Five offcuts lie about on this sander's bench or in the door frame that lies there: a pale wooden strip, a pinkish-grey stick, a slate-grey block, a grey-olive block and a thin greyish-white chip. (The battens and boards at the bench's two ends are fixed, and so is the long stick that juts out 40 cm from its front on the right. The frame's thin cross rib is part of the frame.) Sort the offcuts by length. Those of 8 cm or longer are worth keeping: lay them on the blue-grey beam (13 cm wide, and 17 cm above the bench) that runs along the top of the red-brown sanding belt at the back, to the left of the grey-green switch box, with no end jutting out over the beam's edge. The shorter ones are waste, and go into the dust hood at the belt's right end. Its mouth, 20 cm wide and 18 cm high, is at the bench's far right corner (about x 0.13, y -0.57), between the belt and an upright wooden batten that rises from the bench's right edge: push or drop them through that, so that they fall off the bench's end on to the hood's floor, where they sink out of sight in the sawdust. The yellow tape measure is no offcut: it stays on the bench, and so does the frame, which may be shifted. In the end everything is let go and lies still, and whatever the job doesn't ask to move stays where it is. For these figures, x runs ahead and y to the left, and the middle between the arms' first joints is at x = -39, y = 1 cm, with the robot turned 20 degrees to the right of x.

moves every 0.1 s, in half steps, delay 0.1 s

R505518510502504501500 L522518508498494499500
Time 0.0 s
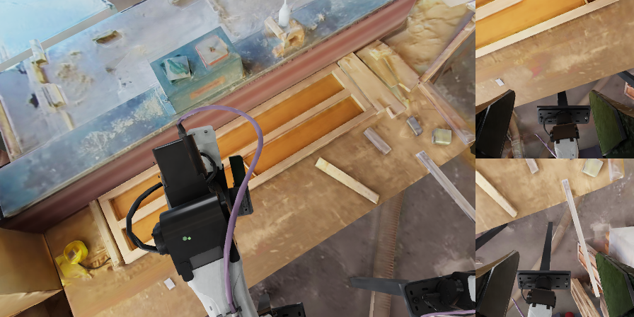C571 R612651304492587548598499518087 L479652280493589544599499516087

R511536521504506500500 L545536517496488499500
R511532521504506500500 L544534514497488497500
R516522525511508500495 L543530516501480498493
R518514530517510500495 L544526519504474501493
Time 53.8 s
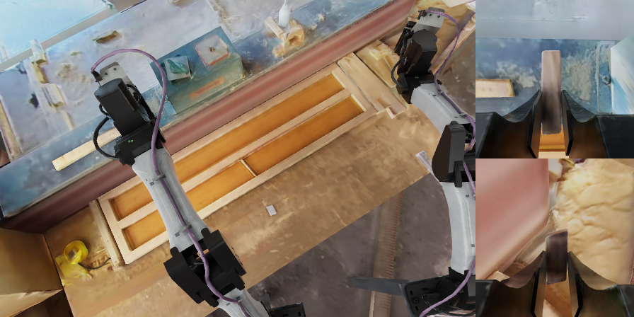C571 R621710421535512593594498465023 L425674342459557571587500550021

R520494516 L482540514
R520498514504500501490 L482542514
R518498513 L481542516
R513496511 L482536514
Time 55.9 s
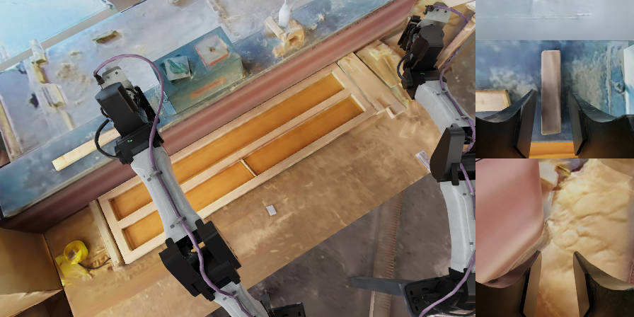C571 R625709425535511593594499465036 L422681344461558571587500548038

R451496465 L516464476
R436490448498498499500 L522448465
R419438448506498500500 L528430453
R415386453517500500500 L532414444
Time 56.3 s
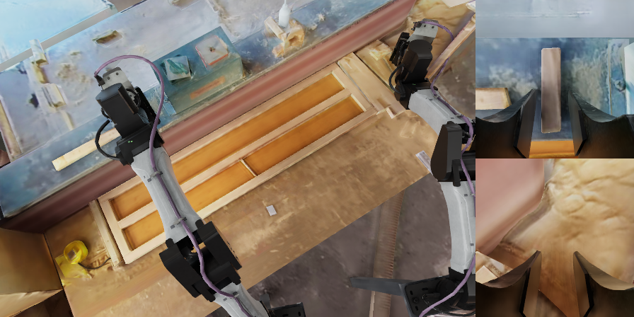C571 R621722418534519592594496466036 L423681343461559571587500548038

R434394466517502500500 L529414451
R439404464516500502500 L530410449
R434418454512500502500 L531416446
R438428438507502503500 L533416440
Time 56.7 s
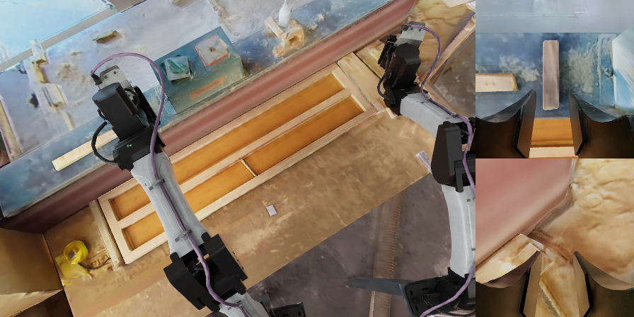C571 R609716412531518594595495470036 L425673339461558571587500548038

R458424452509504504500 L529426447
R461418451509502504500 L527430450
R461422445505500504500 L526434454
R453430431501500503500 L524430453
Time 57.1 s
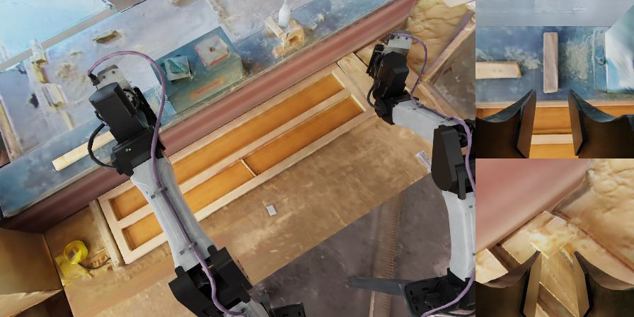C571 R598716403527521594596494473036 L428668335461559570587500548038

R463432445 L523430457
R455438443501498503500 L518432464
R456448434497496501500 L513436471505498504500
R457454422493496502500 L512442475505498504500
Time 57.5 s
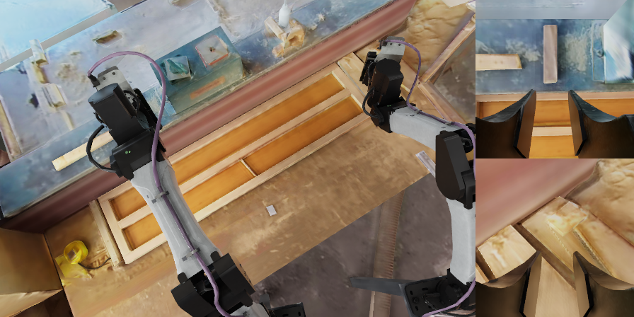C571 R590714395523524594597493478036 L430666332462561570587500548038

R468450439 L512442475505498504500
R464452437495498502500 L511440476507498505500
R465462429489498500500 L510442480507498505500
R460476412484496498500 L505454487507498505500
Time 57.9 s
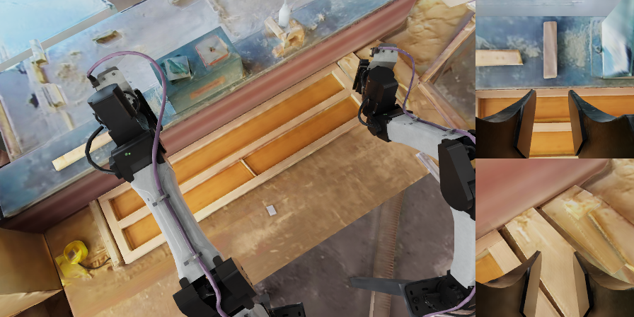C571 R582711387518527595598494483036 L431662330461559570587500548038

R470476427485498499500 L500480494
R468476426485496499500 L499506497
R470480422485496499500 L497518501
R464484409482496497500 L497518501
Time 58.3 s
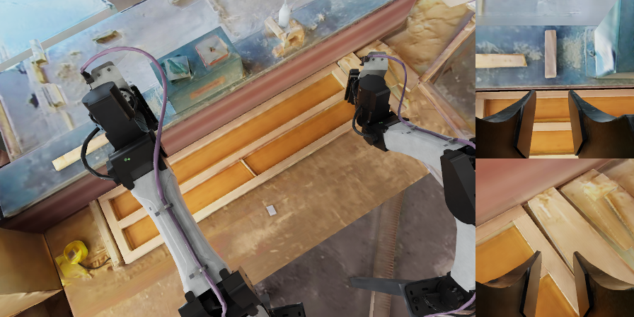C571 R574710378512533594599493489036 L431657329460557572587500548038

R471482423486498497500 L497518503
R470480422484496496500 L497516503
R474484417482498496500 L497516503
R471486408481496495500 L497516503
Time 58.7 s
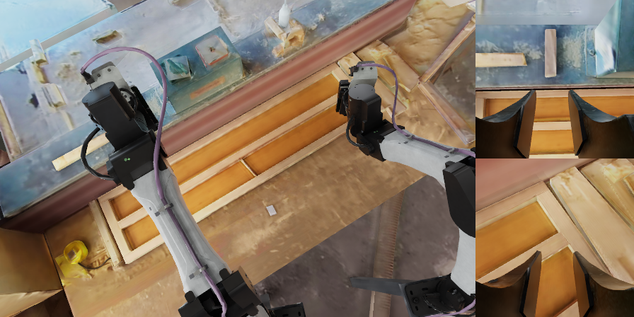C571 R566710370507538592600493496036 L432657329460557572587500548038

R480484422484498496500 L497516503
R479488419484498496500 L497514503
R478490417482498496500 L497514503
R471494406479496492500 L497514503
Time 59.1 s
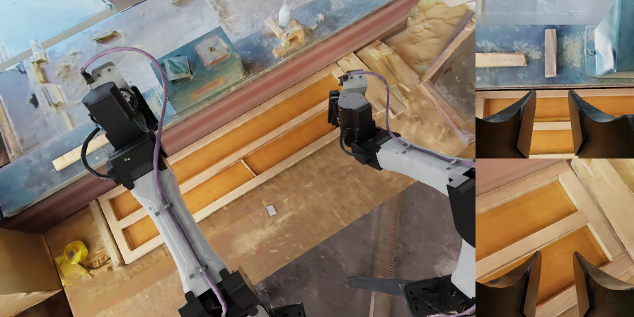C571 R558710361502544590600493502036 L431657329460557572587500548038

R482490418483498494500 L497514503
R484490417483498494505 L497510501
R488492414483498494505 L497504501
R480492405481496493500
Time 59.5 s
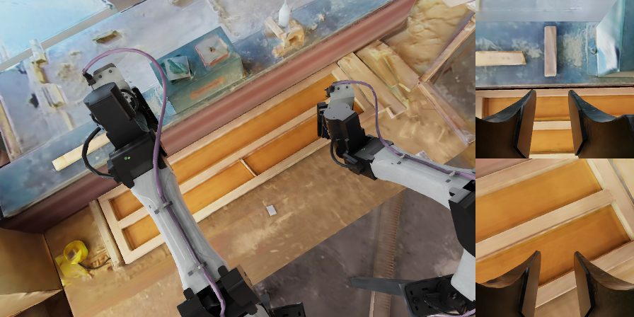C571 R550710352496550586599493508039 L431659329461558571587500548038

R490490419484498492500 L497496501
R486490418484498492500 L497496501
R487492416484498492500 L497496501
R480488411481496493500
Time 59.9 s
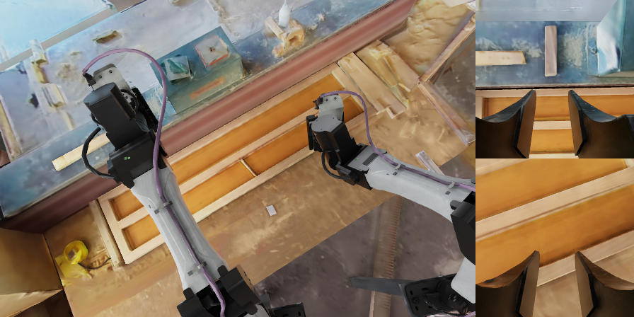C571 R542712341492558581599493515040 L431659329461558571587500549038

R487480427488498493500
R485474428487498495500 L499496502
R480470428489498496500
R470466422486496497500 L499496502
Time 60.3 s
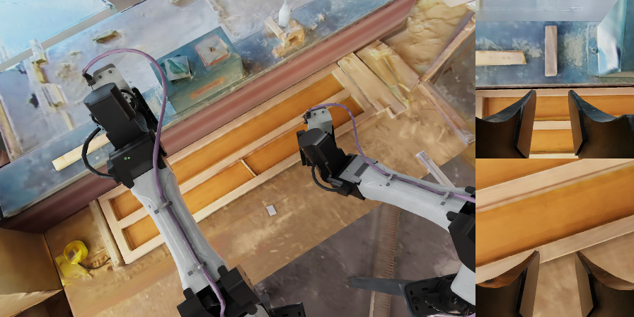C571 R536715330489564576598492520040 L431659329460558571587500549038

R478464434490496498500
R481466433488496498500 L499496502
R480472428487496495500
R471472418484494496500
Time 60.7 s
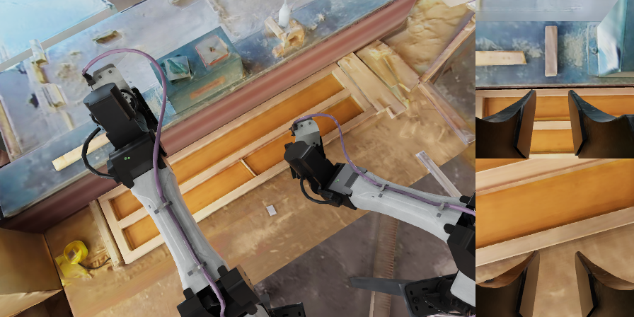C571 R528714322486568572597493525040 L431659329460558571587500549038

R479474430486494497500
R481484426485494494500
R483490425484494492500
R475492418482494491500
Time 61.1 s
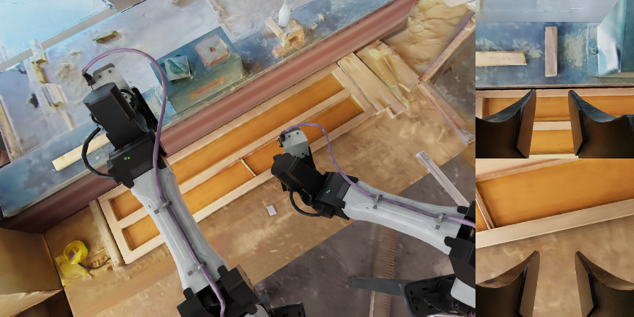C571 R520711312481571567595497531040 L431659329460558571587500549038

R484498430484494492500
R487516427481494488500
R495532430480494484500
R492534431480494484500
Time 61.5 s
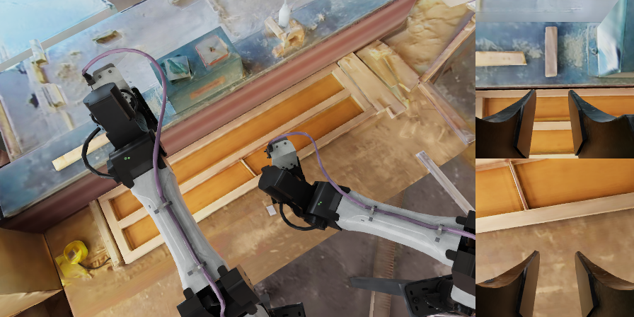C571 R512709304475574563593501536040 L431659329460558571587500549038

R495528434482494485500
R503518446486496486500
R509518459488498487500
R515520465490498488500
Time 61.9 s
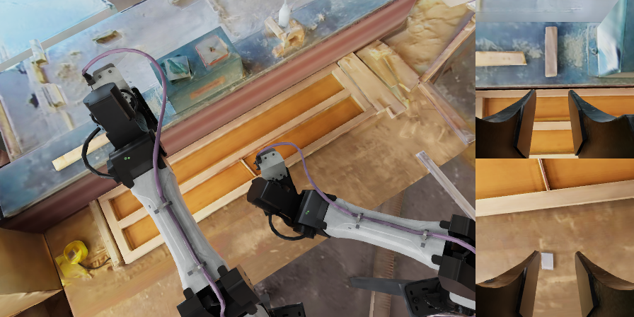C571 R507712296474578557592502540040 L431659329460558571587500549038

R516524468490498488500
R516524468490498486500
R516522468490498486500
R518520470492498486500
